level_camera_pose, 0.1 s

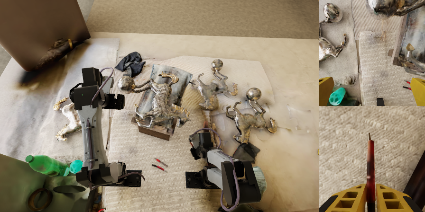R 236 1023 282, -9 94 32, 92 -5 40, 10. L -208 669 400, 2 89 46, 100 0 -6, 94. Camera 1095, 2 87 49, 100 -2 0
R559756321491594532592495540010 L448667350502589546600500494094

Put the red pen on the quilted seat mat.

R551758316481594528575496566000
